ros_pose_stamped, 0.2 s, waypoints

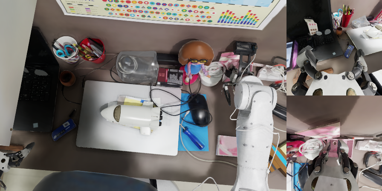R 572 -365 65, 66 0 -75, 0 -100 0, 22. L 255 351 150, 94 -23 -26, -25 -97 -2, 120. Camera 203 -59 1029, 23 2 -97, 9 -100 0
right_pose: {position: {x: 0.5716, y: -0.3652, z: 0.0646}, orientation: {x: 0.935, y: -0.002, z: 0.354, w: 0.002}}
right_gripper: {position: 0.0219}
left_pose: {position: {x: 0.2547, y: 0.3508, z: 0.1501}, orientation: {x: 0.788, y: -0.105, z: 0.603, w: 0.069}}
left_gripper: {position: 0.1202}

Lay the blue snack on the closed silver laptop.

right_pose: {position: {x: 0.5664, y: -0.3666, z: 0.0967}, orientation: {x: 0.934, y: -0.001, z: 0.357, w: 0.003}}
right_gripper: {position: 0.0221}
